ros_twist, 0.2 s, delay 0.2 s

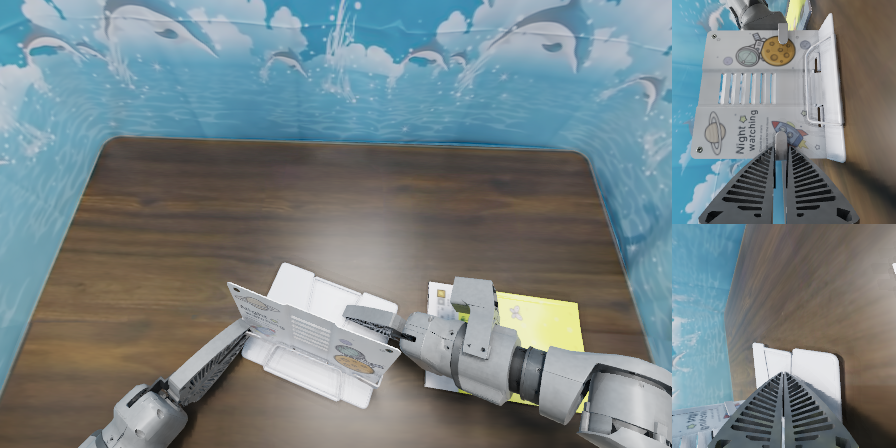R 432 -77 20, 32 78 -54, -21 -50 -84, 0. L 389 84 70, 80 -57 -18, -18 6 -98, 15. Camera 334 -60 563, 43 2 -90, 4 -100 -1

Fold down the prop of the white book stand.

right_twist: {linear: {x: -0.002, y: -0.005, z: 0.029}, angular: {x: -0.03, y: 0.01, z: -0.03}}
right_gripper: {position: 0.000}
left_twist: {linear: {x: -0.006, y: -0.001, z: -0.011}, angular: {x: 0.02, y: 0.03, z: -0.01}}
left_gripper: {position: 0.000}
